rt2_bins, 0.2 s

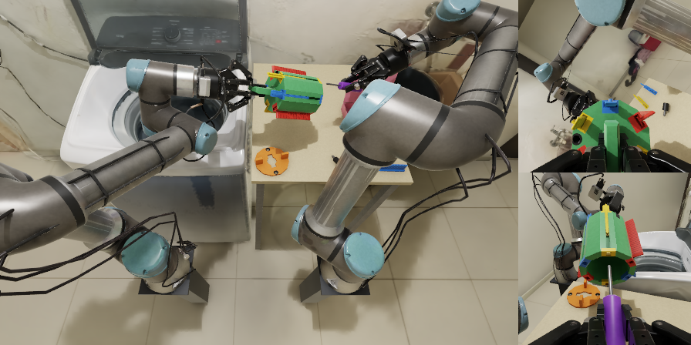R 453 -273 1078, -26 87 -43, 96 28 -1, 23. L 371 -9 1128, 12 -96 -23, -56 13 -82, 16. Camera -184 3 1611, 52 -1 -85, 0 -100 2

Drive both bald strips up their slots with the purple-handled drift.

0 129 117 120 122 126 123 254 131 123 128 141 135 132 255
